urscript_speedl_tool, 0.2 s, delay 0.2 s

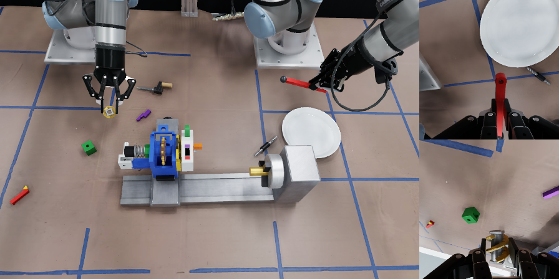R -241 690 479, -7 72 -69, 96 23 14, 35. L 319 613 529, -43 89 12, -18 4 -98, 12. Camera 792, 5 87 49, 100 -5 0

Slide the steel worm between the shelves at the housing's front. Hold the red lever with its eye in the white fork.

speedl(in_tool([-0.027, 0.053, -0.001, 0.00, -0.19, 0.07]), a=5) # right
rq_move(254) # right
speedl(in_tool([-0.048, 0.027, -0.012, 0.01, -0.01, -0.07]), a=5) # left
rq_move(255) # left
